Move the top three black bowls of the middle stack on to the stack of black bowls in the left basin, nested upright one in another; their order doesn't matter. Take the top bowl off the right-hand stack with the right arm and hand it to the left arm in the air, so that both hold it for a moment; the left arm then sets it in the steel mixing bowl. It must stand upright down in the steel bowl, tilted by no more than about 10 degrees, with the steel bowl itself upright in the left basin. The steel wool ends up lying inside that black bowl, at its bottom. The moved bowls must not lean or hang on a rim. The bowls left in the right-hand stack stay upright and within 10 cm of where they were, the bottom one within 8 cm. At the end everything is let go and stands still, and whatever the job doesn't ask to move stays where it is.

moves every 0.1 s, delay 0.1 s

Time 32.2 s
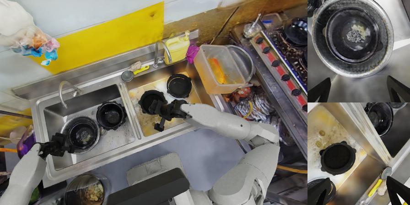C573 R500724309452586517419449529079e626711271 L365766272504597523481524405080e357677157

hold
hold
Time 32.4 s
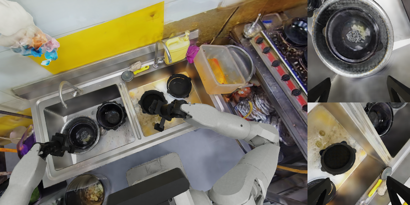C573 R500724309452586517419449529079e626711271 L365766271504597523481523405080e357677157

hold
hold
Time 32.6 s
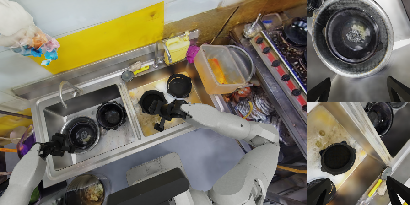C573 R500724309452586517419449529079e626711271 L365766271504597523481523405080e357677157

hold
hold
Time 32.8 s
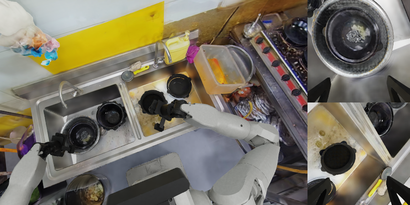C573 R500724309452586517419449529079e626711271 L365766271504597523481523405080e357677157

hold
hold
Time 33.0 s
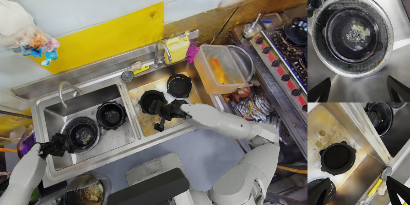C573 R500724309452586517419449529079e626711271 L365766271504597523481523405080e357677157

hold
hold
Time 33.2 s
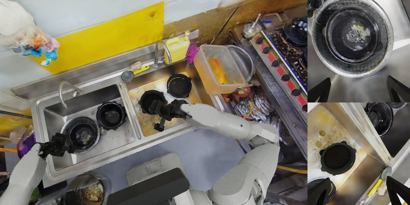C573 R500724309452586517419449529079e626711271 L365766271504597523481523405080e357677157

done
